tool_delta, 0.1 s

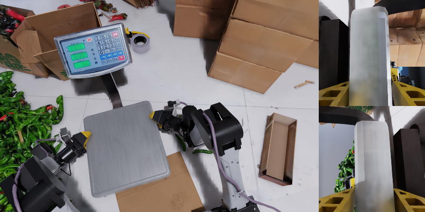R -47 808 345, -93 19 31, 19 98 -1, 38. L -320 814 267, 64 14 76, 16 -99 5, 40. Camera 896, -2 89 45, 100 2 0

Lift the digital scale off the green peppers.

R462509516502488491462 L515486478495505506460
